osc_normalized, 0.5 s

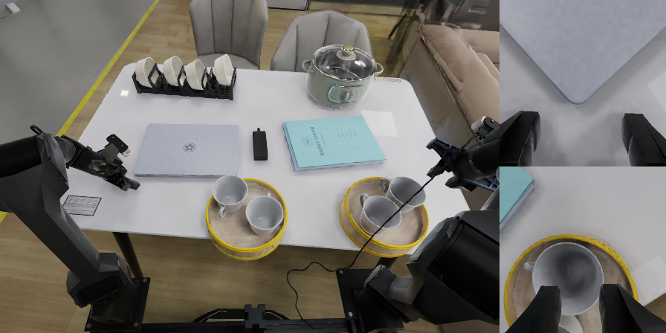R 228 -431 205, 38 -5 -92, -59 -78 -20, 24. L 320 371 17, 30 -29 -91, -68 -74 1, 54. Camera -134 1 695, 60 0 -80, 3 -100 2

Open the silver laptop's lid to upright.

[0.000, 0.000, 0.000, 0.000, 0.000, 0.000, 0.46, 0.094, -0.057, -0.005, 0.000, 0.000, 0.000, -0.23]
